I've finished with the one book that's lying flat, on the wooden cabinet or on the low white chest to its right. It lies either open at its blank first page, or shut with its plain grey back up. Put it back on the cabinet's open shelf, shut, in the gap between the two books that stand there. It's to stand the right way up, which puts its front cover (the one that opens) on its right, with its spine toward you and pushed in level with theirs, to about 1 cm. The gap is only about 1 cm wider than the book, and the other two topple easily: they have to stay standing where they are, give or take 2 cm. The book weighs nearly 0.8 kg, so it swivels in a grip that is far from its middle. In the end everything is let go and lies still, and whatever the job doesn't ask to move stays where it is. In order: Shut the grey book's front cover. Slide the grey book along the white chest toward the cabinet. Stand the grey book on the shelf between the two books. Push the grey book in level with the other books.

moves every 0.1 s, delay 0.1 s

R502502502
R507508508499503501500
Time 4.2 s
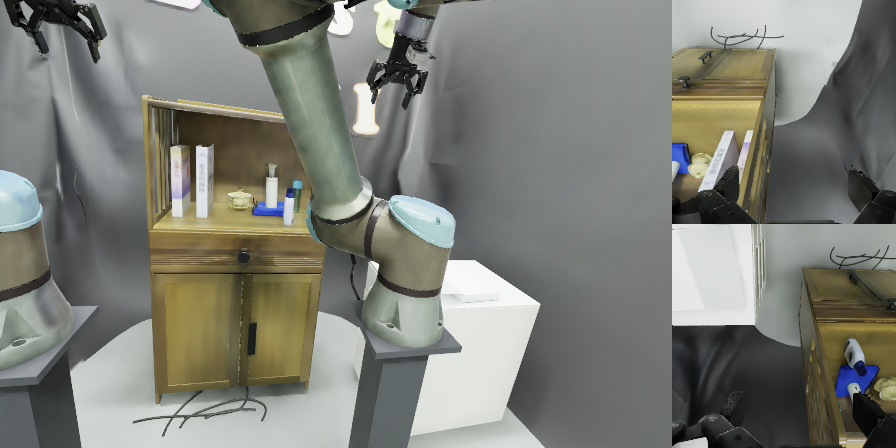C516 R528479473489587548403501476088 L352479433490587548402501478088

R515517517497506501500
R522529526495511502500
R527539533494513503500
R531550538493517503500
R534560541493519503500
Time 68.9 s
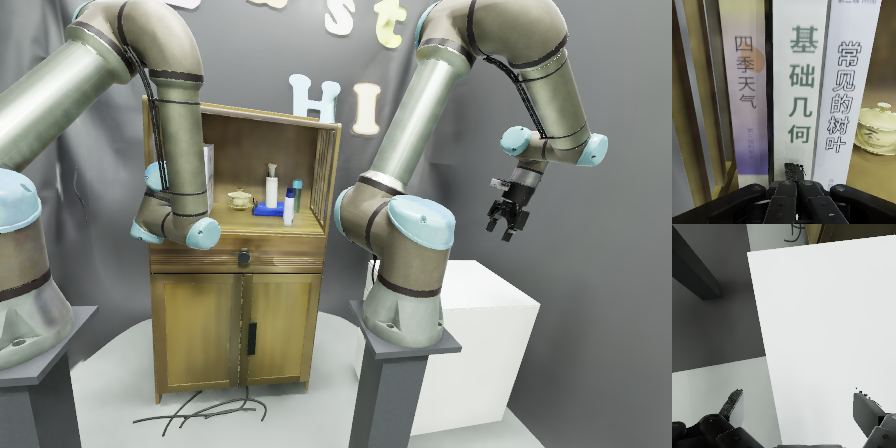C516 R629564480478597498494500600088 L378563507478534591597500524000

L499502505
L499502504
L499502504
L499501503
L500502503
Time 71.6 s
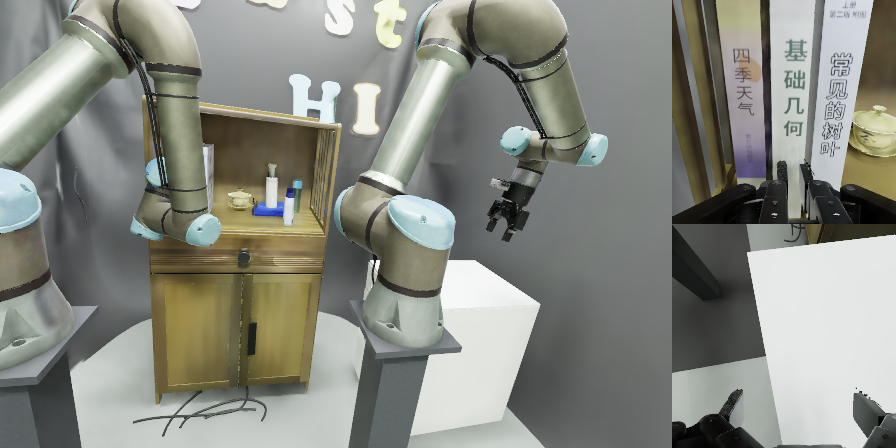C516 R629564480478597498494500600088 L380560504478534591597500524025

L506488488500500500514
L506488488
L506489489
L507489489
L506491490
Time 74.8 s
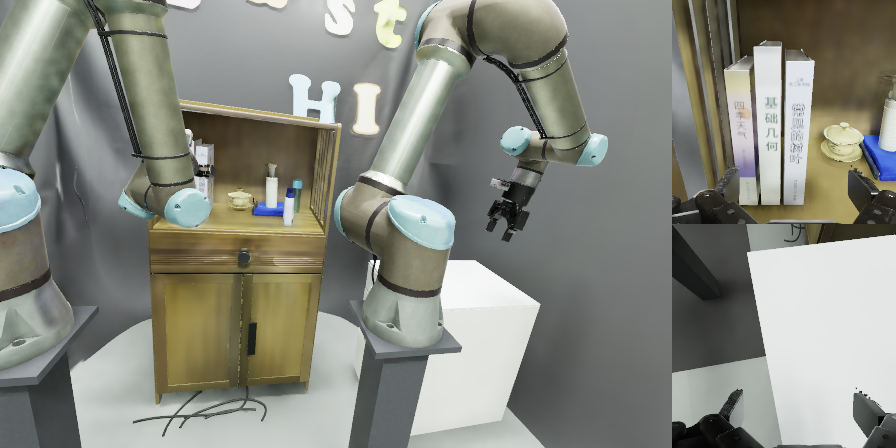C516 R629564480478597498494500600088 L390542488478535591597500524087

done
